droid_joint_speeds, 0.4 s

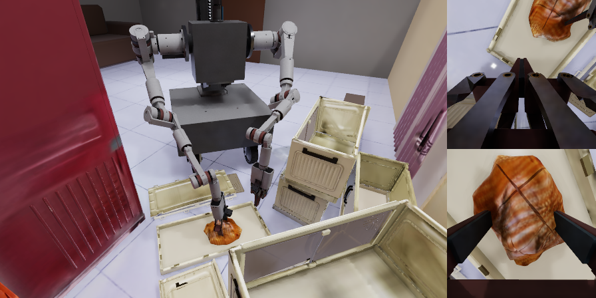R joints 151 -97 -129 -13 38 67 -49, 613 -123 41, 6 12 -99, 89 -46 -1, 77. L joints -136 -106 150 -42 -32 76 3, 615 30 167, 6 -7 -100, -80 -61 0, 0. Camera 1217 -275 906, -80 20 -56, 25 97 0

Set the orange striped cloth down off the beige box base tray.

[-0.02, 0.02, 0.00, -0.11, -0.01, 0.05, 0.04, 0.26, 0.00, 0.00, 0.00, 0.00, 0.00, 0.00, 0.00, 1.00]
